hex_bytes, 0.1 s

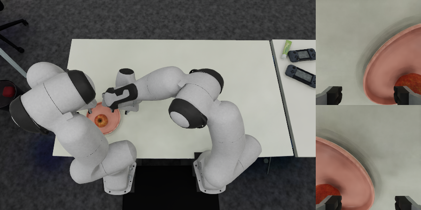R -206 1071 322, -24 86 -45, 97 21 -10, 62. L -408 1070 313, 24 86 -45, 97 -22 11, 63. Camera 1126, 1 95 32, 100 -1 0

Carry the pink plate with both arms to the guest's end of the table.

7E181376B7F88007F900F7DC7EF7718017F380300B
